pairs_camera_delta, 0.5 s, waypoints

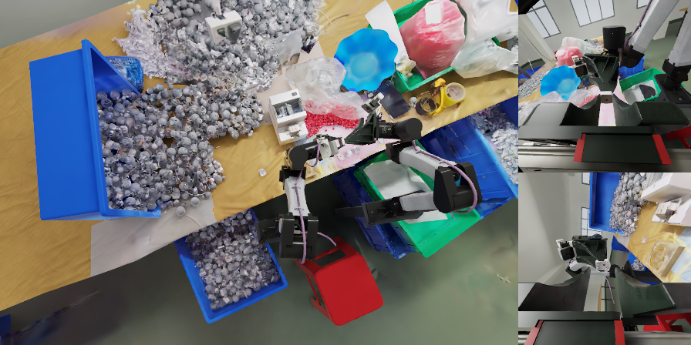R 317 -120 907, -100 -4 -4, -4 2 100, 51. L 283 -106 896, 96 -28 -3, 28 96 2, 24. Camera 1117, 0 -16 -99

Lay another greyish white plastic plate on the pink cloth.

R: position x=-15 y=+1 z=+0 rotation rx=+2.5 ry=+0.5 rz=-1.3 grip=-1 | L: position x=+0 y=+0 z=+2 rotation rx=-0.8 ry=+0.1 rz=-0.9 grip=-11
